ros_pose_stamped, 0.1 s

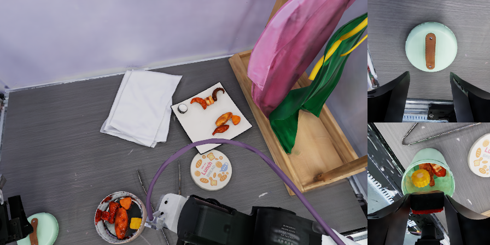R 140 -54 213, 18 34 -92, 88 -48 -1, 50. L 250 418 102, 29 1 -96, 5 -100 1, 57. Camera 147 2 769, 42 -10 -90, -22 -98 0
right_pose: {position: {x: 0.1403, y: -0.0543, z: 0.2130}, orientation: {x: -0.845, y: -0.497, z: -0.168, w: 0.104}}
right_gripper: {position: 0.0498}
left_pose: {position: {x: 0.2497, y: 0.4178, z: 0.1020}, orientation: {x: -0.989, y: -0.026, z: -0.146, w: 0.001}}
left_gripper: {position: 0.0573}

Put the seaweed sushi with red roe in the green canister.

right_pose: {position: {x: 0.1412, y: -0.0542, z: 0.1947}, orientation: {x: -0.844, y: -0.499, z: -0.169, w: 0.105}}
right_gripper: {position: 0.0080}
left_pose: {position: {x: 0.2497, y: 0.4179, z: 0.1021}, orientation: {x: -0.989, y: -0.025, z: -0.146, w: 0.001}}
left_gripper: {position: 0.0576}
